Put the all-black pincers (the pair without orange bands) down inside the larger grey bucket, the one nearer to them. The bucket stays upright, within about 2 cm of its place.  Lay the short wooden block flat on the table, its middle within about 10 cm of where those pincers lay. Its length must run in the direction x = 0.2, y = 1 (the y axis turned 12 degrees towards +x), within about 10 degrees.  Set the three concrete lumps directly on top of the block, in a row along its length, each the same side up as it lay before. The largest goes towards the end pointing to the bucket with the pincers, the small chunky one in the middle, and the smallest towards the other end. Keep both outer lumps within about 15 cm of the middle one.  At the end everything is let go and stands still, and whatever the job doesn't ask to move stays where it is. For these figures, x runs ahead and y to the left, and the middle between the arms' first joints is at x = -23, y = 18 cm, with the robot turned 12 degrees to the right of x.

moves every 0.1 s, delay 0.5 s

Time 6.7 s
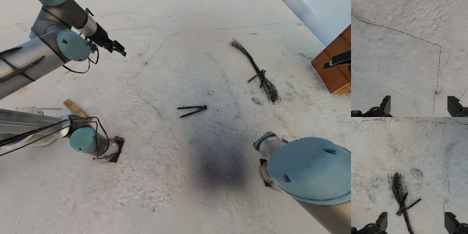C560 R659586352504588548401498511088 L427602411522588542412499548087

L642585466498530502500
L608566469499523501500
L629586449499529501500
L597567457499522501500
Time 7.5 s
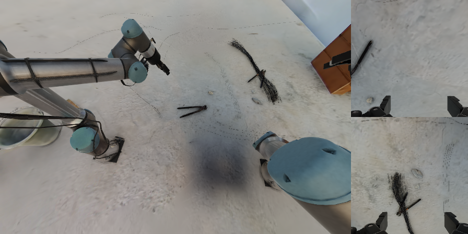C560 R659586352504588548401498511088 L484633405535590528439499579087

L567567437499520501500
L561565437499519501500
L550556444499517501500
L536542458499512501500
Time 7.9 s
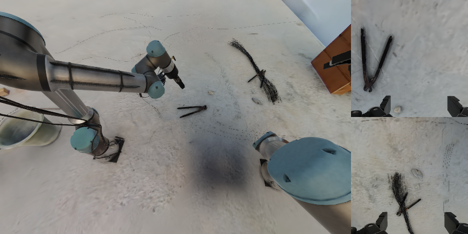C560 R659586352504588548401498511088 L508650392539590520456499590087

L522526473499508500500
L512514485500504500500
L506507493
L503503497
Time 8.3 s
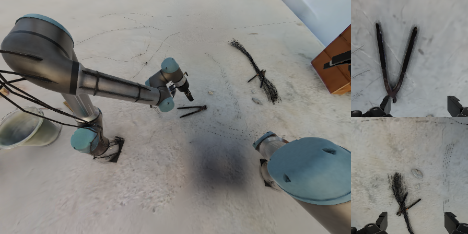C560 R659586352504588548401498511088 L524667376541591512473500596087

L501502498
hold
hold
hold
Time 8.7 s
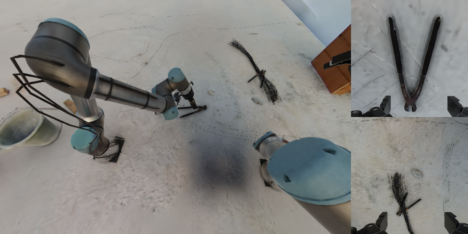C560 R659586352504588548401498511088 L528672371541591510477500597087

hold
hold
hold
L503505500499500500484
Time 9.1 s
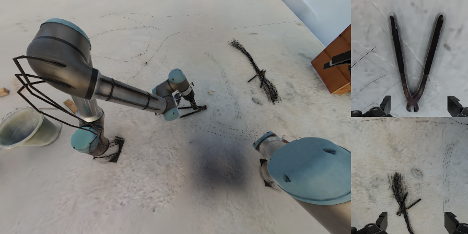C560 R659586352504588548401498511088 L528672371541591510478500598087

L506510500499501500484
L508515500499501500484
L511518500
L510518500
L509519500
L507521500
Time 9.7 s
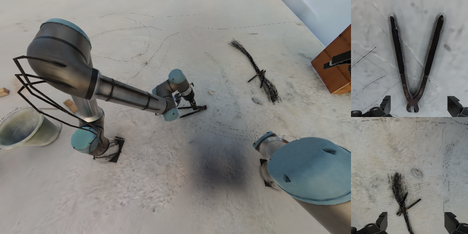C560 R659586352504588548401498511088 L528673371541591509478500598087

L506522499
L505523499500501500500
L504521499
L503519499
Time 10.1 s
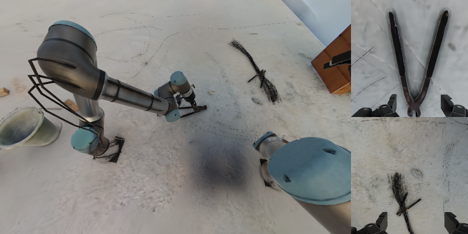C560 R659586352504588548401498511088 L530677371541591509479500598071

L502516499
L501513499
L501510499
L501505500500500500460
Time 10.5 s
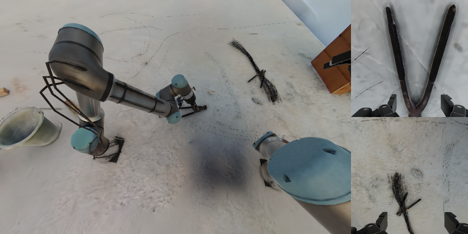C560 R659586352504588548401498511088 L532683371541591509479500598071

L501500500500500500460
L500497500500500500460
L500494500
L500492500500500500460
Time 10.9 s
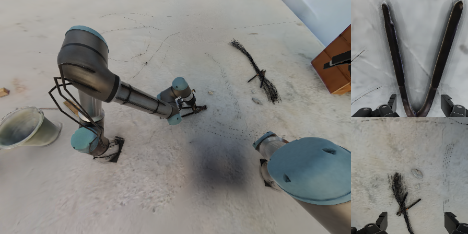C560 R659586352504588548401498511088 L532686371541591509479500598071

L501491500500500500460
L499481503500500499460
L497472507500500499460
L489461516500500499460
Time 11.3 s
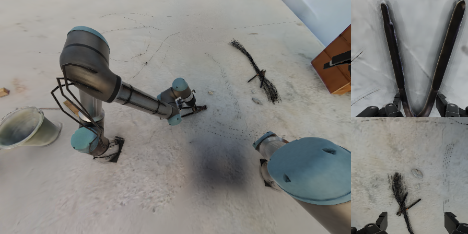C560 R659586352504588548401498511088 L532687370541591508479500598044

L482452526
L476448532
L473446535
L479458528
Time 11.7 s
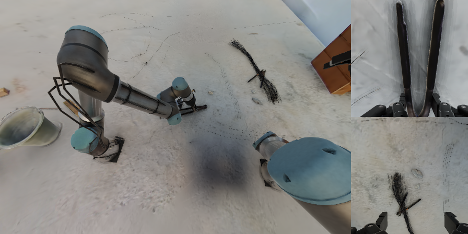C560 R659586352504588548401498511088 L531685370541591508479500598043

L486470519
L492482511
L497490506
L499494503
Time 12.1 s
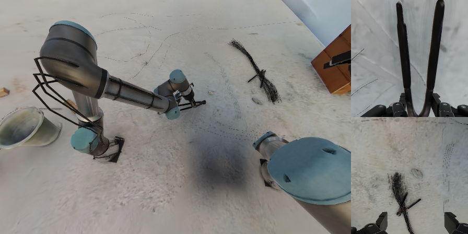C560 R659586352504588548401498511088 L527674377541591508479500598043

L500496502
L501498501
hold
hold
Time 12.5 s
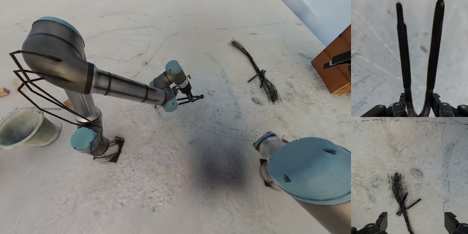C560 R659586352504588548401498511088 L523668381541591508479500598043

hold
hold
hold
hold
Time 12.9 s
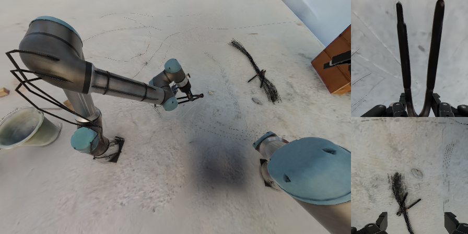C560 R659586352504588548401498511088 L523666382541591508479500598043

L500502499
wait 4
L493498506500498500490
L476493524499493501490
L449486549498486502490
L413476577496476503490
L422478568497479503490
L392472582495471504490
L415478560496478503490
L380472572495470503490
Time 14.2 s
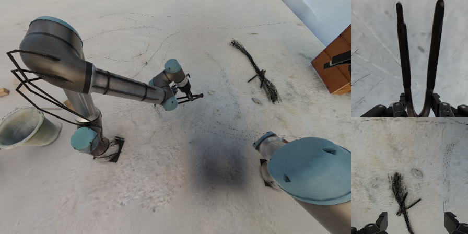C560 R659586352504588548401498511088 L519666386540591510474501597043

L405478553496476502490
L365471561495467503490
L393477545496474503490
L353470547494466503490
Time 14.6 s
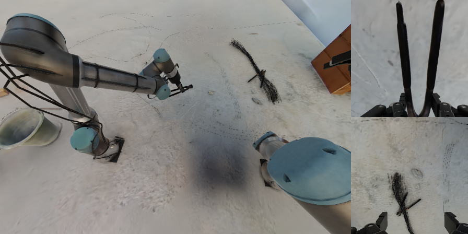C560 R659586352504588548401498511088 L500661403535593514457503590043

L385476533495473502490
L347471530494465503490
L382477519495473502490
L349472510494465502490
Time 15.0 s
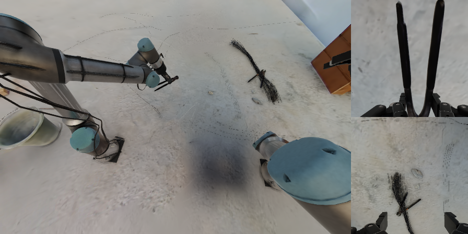C560 R659586352504588548401498511088 L473655418529594518437505578043

L384478504495473501490
L357474492494466501490
L392481491495474501490
L372478478494469501490
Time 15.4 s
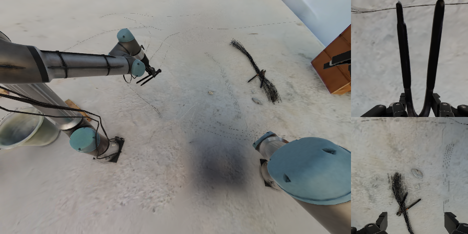C560 R659586352504588548401498511088 L442649427522595520420506559043

L365477467493466501490
L391481470495472501490
L393481463495472501490
L408483462496475500490
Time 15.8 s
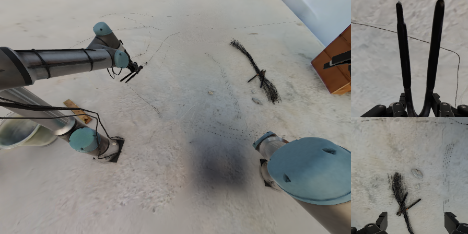C560 R659586352504588548401498511088 L407643428515597520406507534043

L426487466496480500490
L449490474497485500490
L469494483498491500490
L484496491499495500490
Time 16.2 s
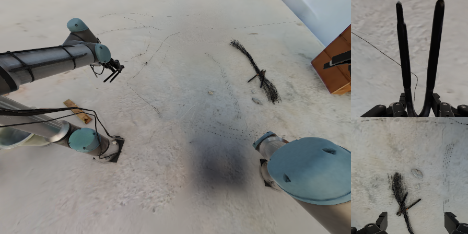C560 R659586352504588548401498511088 L382639423510598519401507512043

L492498495
L496498498
L497499499
L498499499
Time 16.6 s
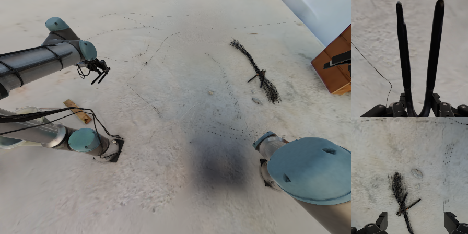C560 R659586352504588548401498511088 L365636415506598517400507496043

hold
hold
hold
hold
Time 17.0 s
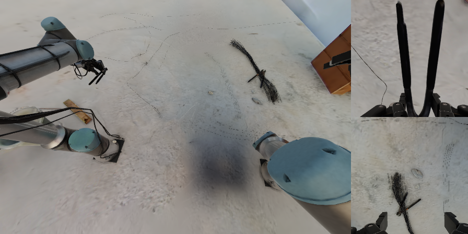C560 R659586352504588548401498511088 L364636415506598517400507494043

hold
L496499500500499500490
L482498497499495500490
L459495492498488500490
L432491484496480500490
L405487473495472499490
L382483458493465499490
L403486463495471499490
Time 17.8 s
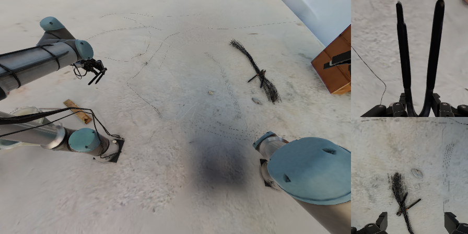C560 R659586352504588548401498511088 L363635414506598517400507494043

L392484448494466498490
L384481432493462498490
L406485442494469498490
L396482423494463497490
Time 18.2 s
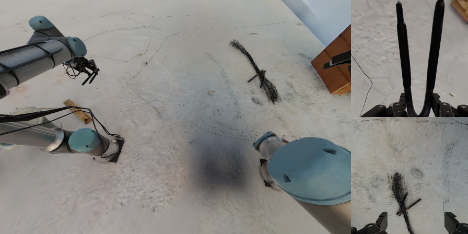C560 R659586352504588548401498511088 L345633410504599514403507476043

L393479404493459497490
L415483419495467497490
L413481401494462496490
L417479386494460496490
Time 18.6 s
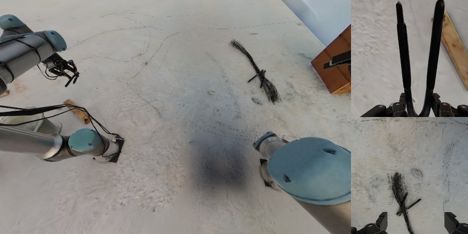C560 R659586352504588548401498511088 L319629398501600510414506450043

L436483407495468496490
L439481394495465496490
L446481388495465495490
L452480382495464495490
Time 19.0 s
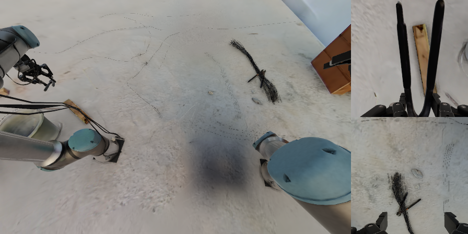C560 R659586352504588548401498511088 L295625379501600505433505426043

L465485407496472496490
L474486413497474496490
L482488427497478497490
L487490441498482498490
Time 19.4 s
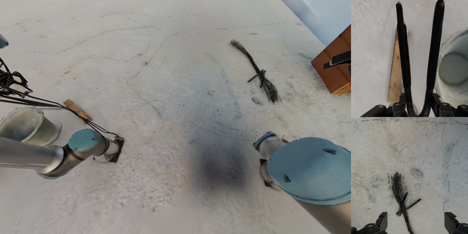C560 R659586352504588548401498511088 L278620354504600502457503410043

L491493459498488498490
L495496475499493499490
L497498487500496499490
L498499494
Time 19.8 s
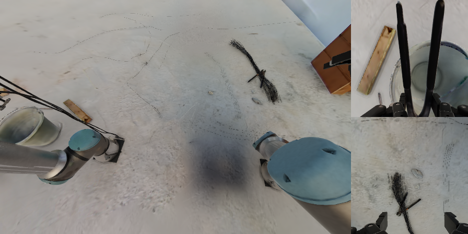C560 R659586352504588548401498511088 L269616331507600500481501402043

L499500498
hold
hold
hold
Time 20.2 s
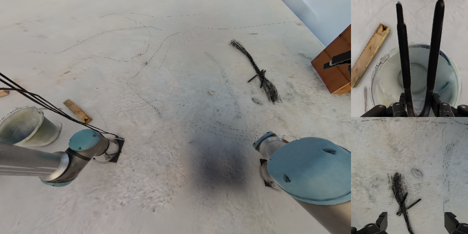C560 R659586352504588548401498511088 L267615321509600499490500400043

hold
hold
L498513502499500497490
L495547504498501489490
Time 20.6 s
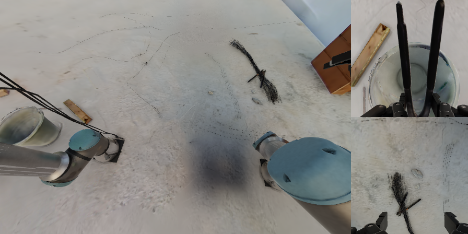C560 R659586352504588548401498511088 L267615321509600500491500400043

L494591507497501479490
L497629506497501469490
L500613504498501473490
L507617501498500472490
L510596499499499477490
L509570498499499483490
L507545498500500489490
L505525498500500494490
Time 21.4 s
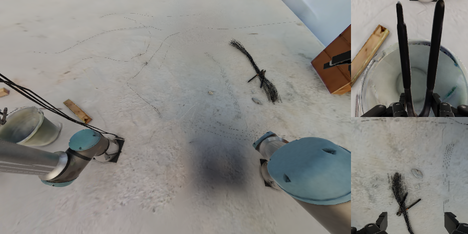C560 R659586352504588548401498511088 L265636322527596497491499400043

L503513499
L502506499
L501503499
L501502499
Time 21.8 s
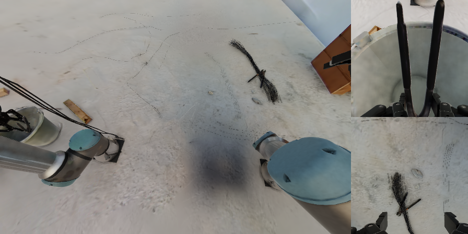C560 R659586352504588548401498511088 L267657322543590496491500400043

hold
hold
hold
hold
